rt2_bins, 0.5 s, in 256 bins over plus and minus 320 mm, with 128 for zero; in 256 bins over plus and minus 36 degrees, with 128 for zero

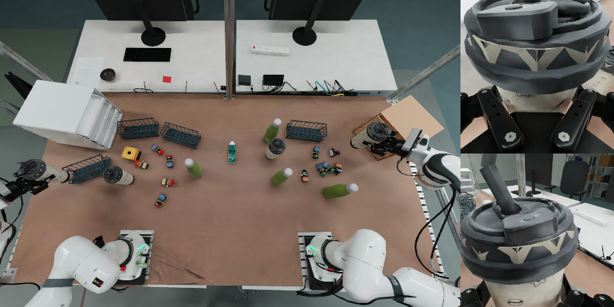R 554 -711 295, 58 72 -39, 78 -63 0, 78. L 375 873 269, 73 -54 -41, -59 -80 -1, 78. Camera 181 -8 1168, 30 -1 -95, 0 -100 1

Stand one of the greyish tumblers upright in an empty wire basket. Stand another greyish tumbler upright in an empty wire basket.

0 162 172 126 128 129 132 147 137 132 114 128 128 142 143
